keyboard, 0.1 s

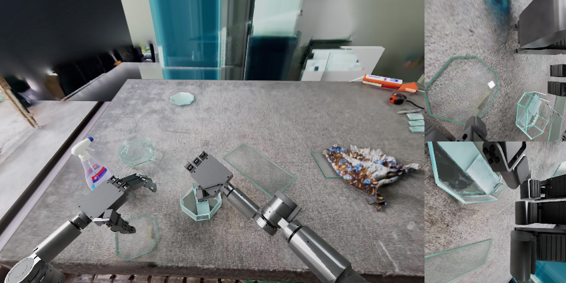R -46 620 451, -12 91 38, 27 40 -87, 0, tips -61 -86 116, -59 -93 117, -31 -93 95, -6 -90 65. L -261 628 334, 35 94 -6, 15 1 99, 123, tips -62 49 146, -92 187 127, -70 213 122, -11 105 32. Base. Camera 730, -1 69 73, 100 1 0

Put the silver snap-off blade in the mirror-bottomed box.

R> f2 w1
